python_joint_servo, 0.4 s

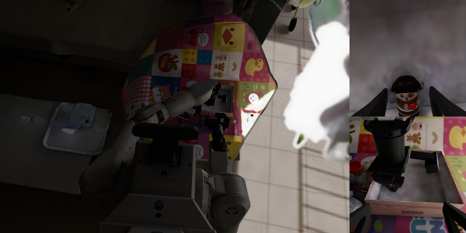R joints 31 -4 -2 126 -3 -27 -1, 446 -251 130, 93 -2 -37, -1 -100 3, 89. L joints 51 -6 -72 -52 -35 44 77, 578 -220 26, 1 0 -100, -98 18 -1, 52. Camera -18 -38 1322, 35 2 -94, 6 -100 0
right.servo_j([0.536, -0.070, -0.041, 2.195, -0.056, -0.469, -0.014])
right.gripper.move(0.089)
left.servo_j([0.887, -0.098, -1.258, -0.903, -0.612, 0.764, 1.344])
left.gripper.move(0.052)

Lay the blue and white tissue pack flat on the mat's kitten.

left.servo_j([0.983, 0.018, -1.328, -1.152, -0.650, 0.773, 1.514])
left.gripper.move(0.061)
